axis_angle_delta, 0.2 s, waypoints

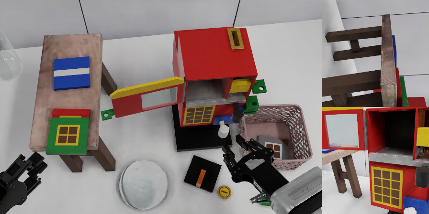R 364 -93 151, 86 37 -35, 39 -92 0, 28. L 349 269 212, 74 -66 -11, 8 -7 99, 24. Camera 109 81 834, 46 -6 -88, -12 -99 0

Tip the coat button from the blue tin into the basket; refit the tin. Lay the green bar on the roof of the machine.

right position: 2.0 0.5 -0.6; rotation: -0.25 -0.22 0.94 2.1; gripper: 3.0
left position: 1.1 -1.6 -0.2; rotation: -0.64 0.44 -0.63 0.3; gripper: 2.4
